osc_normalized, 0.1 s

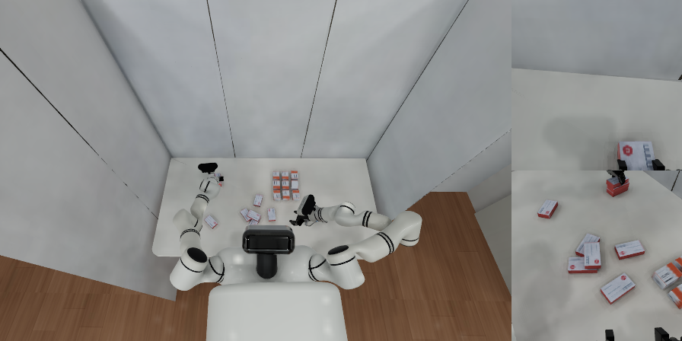R 290 -149 158, 26 48 -84, 88 -47 0, 48. L 571 264 48, 58 5 -81, 8 -100 0, 31. Camera -159 16 1396, 50 2 -87, -1 -100 -2

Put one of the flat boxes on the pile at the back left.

[0.000, 0.000, 0.000, 0.000, 0.000, 0.000, -0.67, -0.004, 0.011, -0.001, 0.004, 0.001, 0.004, 0.32]
